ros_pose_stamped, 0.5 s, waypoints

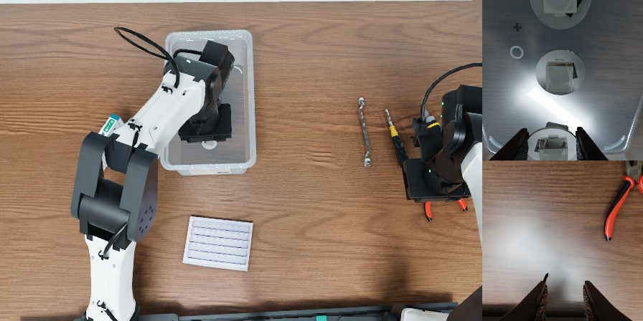R 245 -290 142, -2 1 -100, 4 -100 -1, 25. L 392 101 51, -1 0 -100, 5 -100 0, 32. Camera 24 4 926, 34 3 -94, 0 -100 -3
right_pose: {position: {x: 0.2448, y: -0.2903, z: 0.1422}, orientation: {x: -1.000, y: -0.018, z: 0.008, w: 0.004}}
right_gripper: {position: 0.0254}
left_pose: {position: {x: 0.3919, y: 0.1007, z: 0.0509}, orientation: {x: 1.000, y: 0.026, z: -0.005, w: 0.002}}
left_gripper: {position: 0.0317}

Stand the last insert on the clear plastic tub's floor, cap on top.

right_pose: {position: {x: 0.2450, y: -0.2903, z: 0.1422}, orientation: {x: -1.000, y: -0.018, z: 0.008, w: 0.004}}
left_pose: {position: {x: 0.3869, y: 0.1011, z: 0.0256}, orientation: {x: 1.000, y: 0.012, z: -0.014, w: 0.001}}
left_gripper: {position: 0.0288}
